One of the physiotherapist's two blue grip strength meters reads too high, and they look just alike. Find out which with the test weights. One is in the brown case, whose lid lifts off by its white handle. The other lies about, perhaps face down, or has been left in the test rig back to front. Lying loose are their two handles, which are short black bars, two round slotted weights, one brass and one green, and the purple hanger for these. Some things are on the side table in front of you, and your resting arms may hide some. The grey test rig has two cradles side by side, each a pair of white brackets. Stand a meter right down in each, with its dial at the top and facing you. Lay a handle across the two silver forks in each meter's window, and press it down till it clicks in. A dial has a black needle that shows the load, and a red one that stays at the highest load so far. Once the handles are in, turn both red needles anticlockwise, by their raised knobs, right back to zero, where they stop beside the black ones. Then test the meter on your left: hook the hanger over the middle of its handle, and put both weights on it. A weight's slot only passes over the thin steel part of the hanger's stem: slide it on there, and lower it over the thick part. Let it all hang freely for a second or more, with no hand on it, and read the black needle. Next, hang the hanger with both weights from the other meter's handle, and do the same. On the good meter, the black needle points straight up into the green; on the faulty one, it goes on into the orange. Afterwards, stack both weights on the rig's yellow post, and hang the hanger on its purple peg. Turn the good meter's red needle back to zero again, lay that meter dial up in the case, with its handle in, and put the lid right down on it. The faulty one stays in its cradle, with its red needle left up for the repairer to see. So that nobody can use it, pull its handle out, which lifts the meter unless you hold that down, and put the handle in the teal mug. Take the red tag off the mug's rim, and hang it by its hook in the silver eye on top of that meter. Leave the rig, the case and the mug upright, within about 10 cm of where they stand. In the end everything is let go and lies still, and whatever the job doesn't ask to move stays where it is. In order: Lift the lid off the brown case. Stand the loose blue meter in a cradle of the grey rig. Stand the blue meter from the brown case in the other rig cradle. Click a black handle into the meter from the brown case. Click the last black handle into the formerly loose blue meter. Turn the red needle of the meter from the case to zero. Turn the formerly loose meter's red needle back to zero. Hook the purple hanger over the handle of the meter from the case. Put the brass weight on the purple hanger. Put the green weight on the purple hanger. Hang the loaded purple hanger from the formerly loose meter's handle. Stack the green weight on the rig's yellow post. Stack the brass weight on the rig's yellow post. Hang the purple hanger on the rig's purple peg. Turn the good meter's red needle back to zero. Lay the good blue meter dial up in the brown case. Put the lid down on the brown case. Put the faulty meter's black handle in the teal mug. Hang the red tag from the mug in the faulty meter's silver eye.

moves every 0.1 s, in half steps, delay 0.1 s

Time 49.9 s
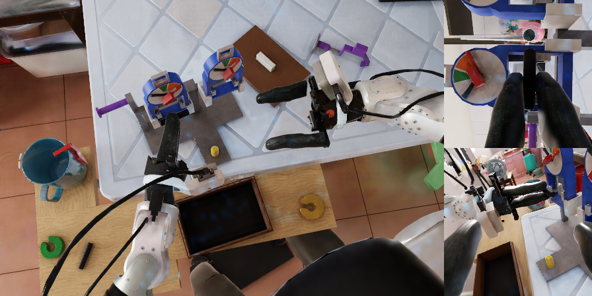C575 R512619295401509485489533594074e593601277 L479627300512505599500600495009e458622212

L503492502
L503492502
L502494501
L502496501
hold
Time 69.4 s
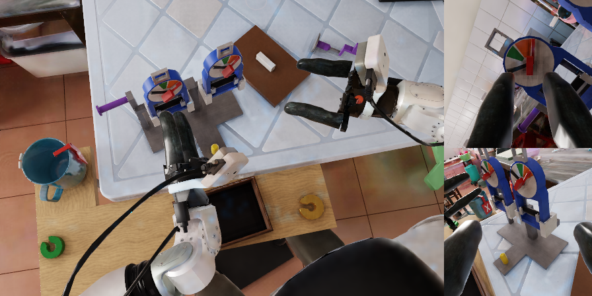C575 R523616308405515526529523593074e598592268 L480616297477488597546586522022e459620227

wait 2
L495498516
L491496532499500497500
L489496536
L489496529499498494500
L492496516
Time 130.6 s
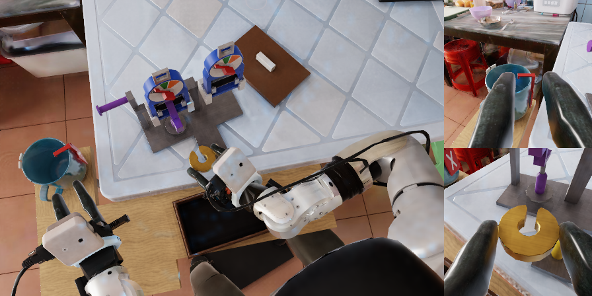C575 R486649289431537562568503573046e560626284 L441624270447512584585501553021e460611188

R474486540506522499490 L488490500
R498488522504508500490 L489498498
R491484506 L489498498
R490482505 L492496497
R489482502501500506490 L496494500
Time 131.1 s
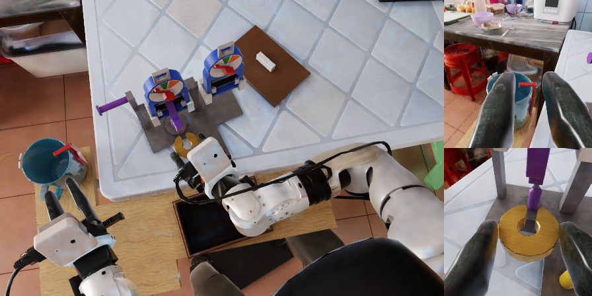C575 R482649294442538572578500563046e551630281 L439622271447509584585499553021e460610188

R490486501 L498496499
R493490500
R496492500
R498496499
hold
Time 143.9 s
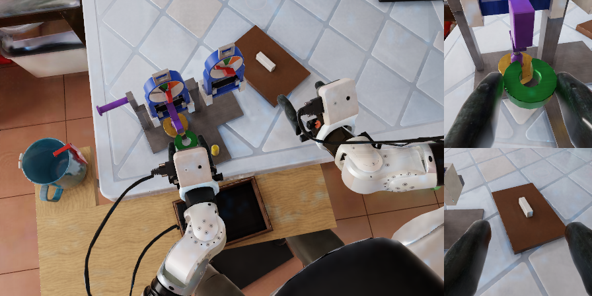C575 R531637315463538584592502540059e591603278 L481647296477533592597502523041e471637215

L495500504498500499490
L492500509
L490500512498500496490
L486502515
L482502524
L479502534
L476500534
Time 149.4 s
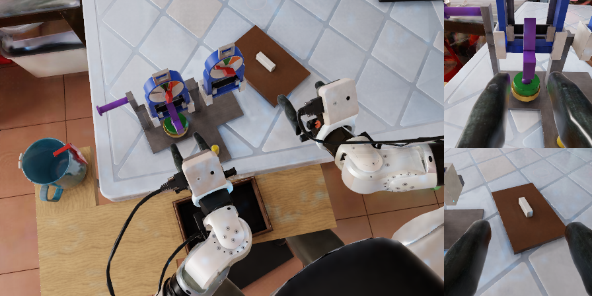C575 R531637315463538584592502540059e591603278 L482636292458522588590501543030e476640219

hold
hold
hold
hold
hold
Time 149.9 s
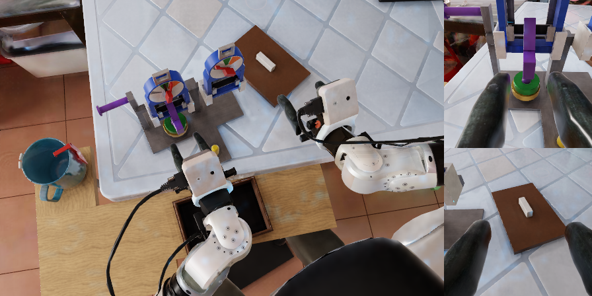C575 R531637315463538584592502540059e591603278 L482636292458522588590501543030e476640219

hold
hold
hold
hold
hold
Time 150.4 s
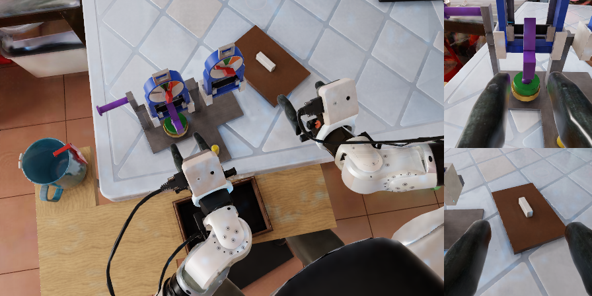C575 R531637315463538584592502540059e591603278 L482636292458522588590501543030e476640219

hold
hold
hold
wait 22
L489508524502500501500
L476516549505500503500
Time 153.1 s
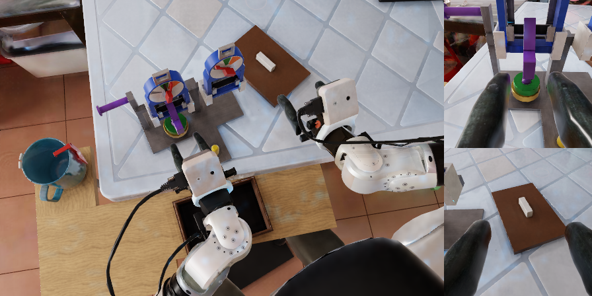C575 R531637315463538584592502540059e591603278 L482636293458522588590501543030e476640219

L473518549
L479512534
L488504516
L492500509
L494496506502498501470
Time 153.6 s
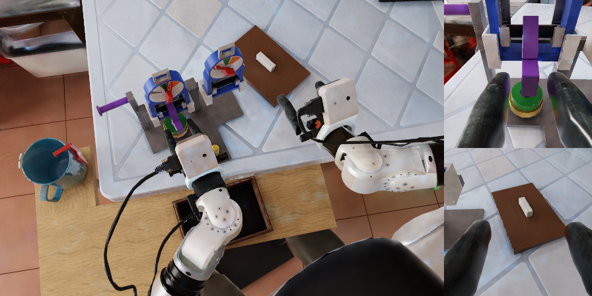C575 R531637315463538584592502540059e591603278 L479639300458520588590502543030e476639222

L495496504502498501470
L495494504502500501484
L495494504502500501488
L496496502502500501488
L496498502502498501488
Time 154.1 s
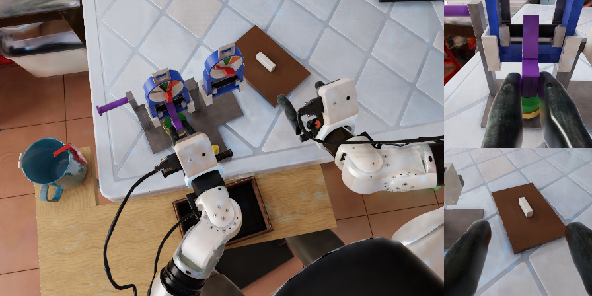C575 R531637315463538584592502540059e591603278 L478639300458520589590502543012e476639222

L497486501
L497476501499498502490
L500472500
L501472498498498499490
L503478499
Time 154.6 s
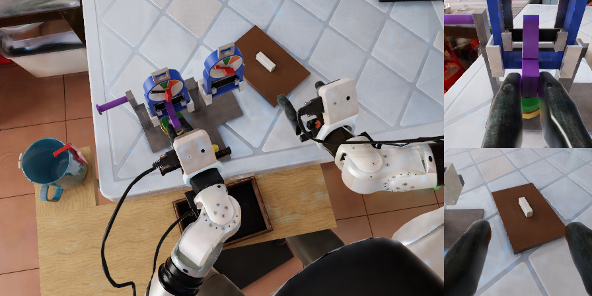C575 R531637315463538584592502540059e591603278 L478637300457521588590504543012e476638224

L504484500
L503490499
L504490500
L504490500
L503490502
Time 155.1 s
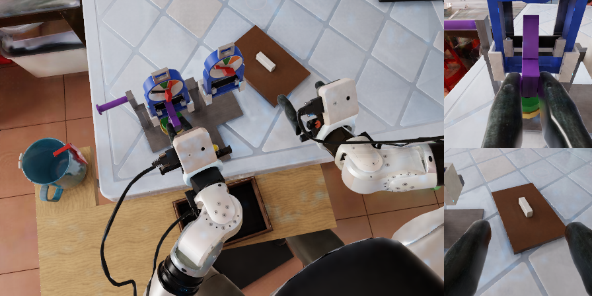C575 R531637315463538584592502540059e591603278 L478635300456522587590504544012e476638225

L503492502
L502494501
hold
hold
hold
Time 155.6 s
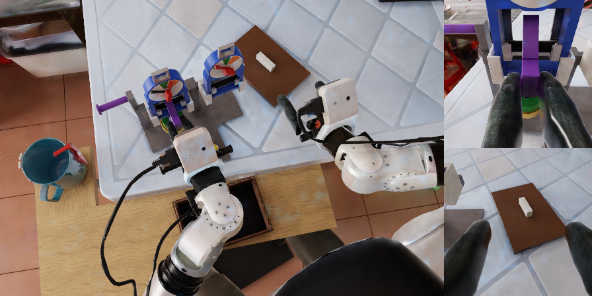C575 R531637315463538584592502540059e591601278 L478634300457521588590503544012e476638225

hold
R529484521503494499500 L507500485
R559468542504488500500 L515502469
R578452559508486503500 L522502457
R570440566510486511500 L525504457
R543452548509494513500 L559490490497510501490
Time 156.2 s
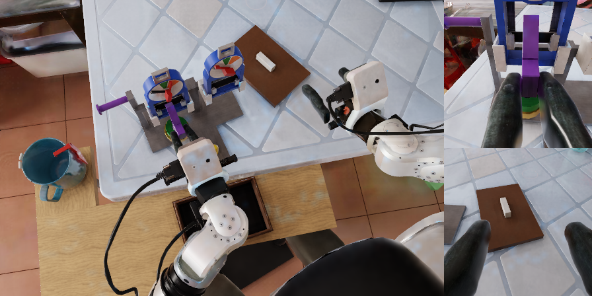C575 R542633321458539582588497547059e591584277 L480634295457521588590502544012e477639223

R525476528505502510500 L590480522496518500490
R509496508501504506500 L616500545494526498490
R508502505 L614538544488526504490
R510502504 L573542527490516505490
R510502504 L535524513495508504490
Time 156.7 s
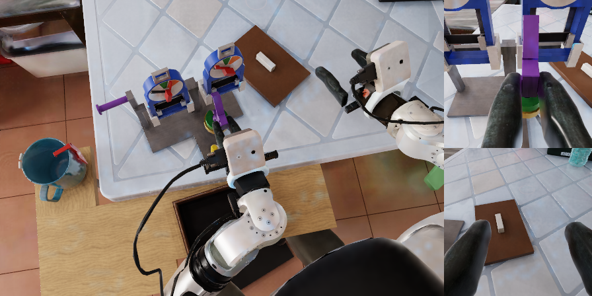C575 R545629325454534582587501549059e587576278 L499633301469523592595501532012e484639231

R507502504 L507510500
R505502503 L506506499
L506504499
L506506499
L503504499
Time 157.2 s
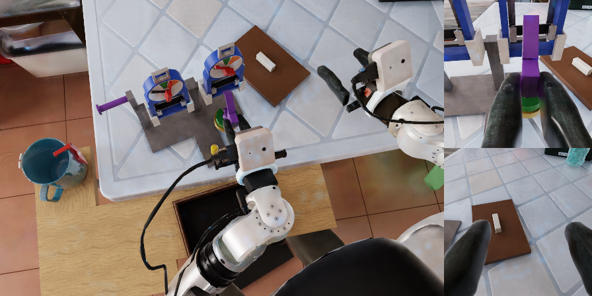C575 R546629326455534582588500548059e587576277 L502634302470524593595502530012e486639232

L503504499
hold
hold
hold
hold
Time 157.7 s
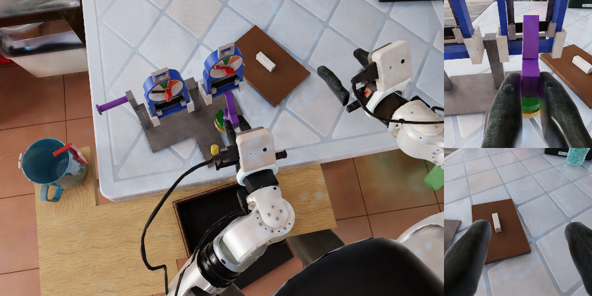C575 R546629325455535582588500548059e587577277 L502635301470524592595503530012e486639232

L500500507
L499500516502500501490
L493500533
L484498547
L482498543
L483498530
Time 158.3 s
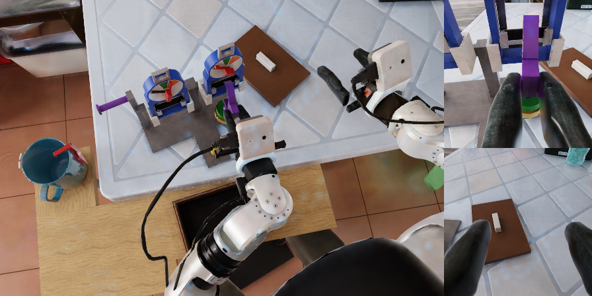C575 R546629325455535582588500548059e587577277 L501635307471523593596504529012e486638234

L489498517
L491496511
L494508506
L495520504
L496524502
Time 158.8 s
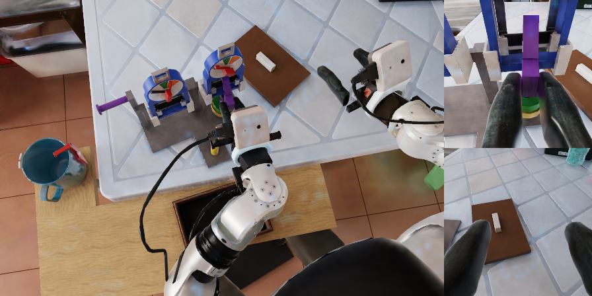C575 R546629325455535582588500548059e587577277 L500637310470524592595503530012e486637236

L496522502
L497514501
L497512501
L497508501
L496508500
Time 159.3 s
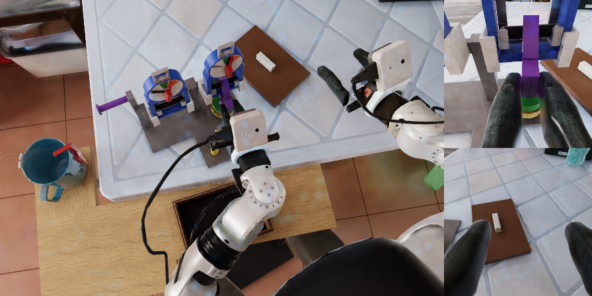C575 R546629325455535582588500548059e587577277 L500640310470522593595502530012e486638234

L497506498
L497506498
L497506498
L498504499
hold
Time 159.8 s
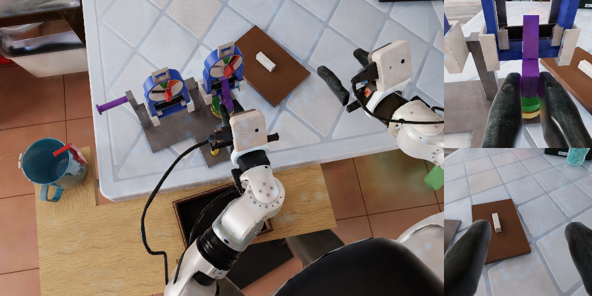C575 R546629325455535582588500548059e587577277 L500640310470522593595502530012e486638234

hold
hold
hold
hold
hold
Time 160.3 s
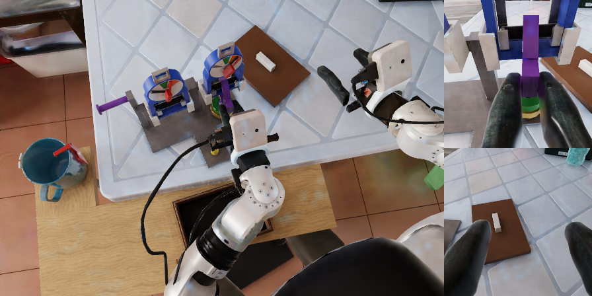C575 R546629325455535582588500548059e587577277 L500640310470523593595503530012e486638234

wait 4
L500500500500500500514
L500500500500500500510
L500500500500500500507
hold
hold
hold
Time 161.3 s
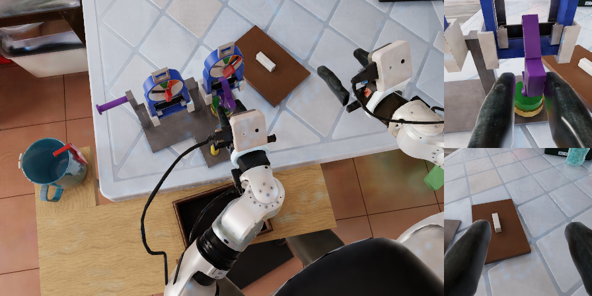C575 R546629325455535582588500548059e587577277 L500641310471523593595503530021e486638234

L509490463
L521480426
R464520475498500499495 L488470421504498500500
R428538449498498499495 L447464438506496502500
R398548430500494500500 L412468449506492502500
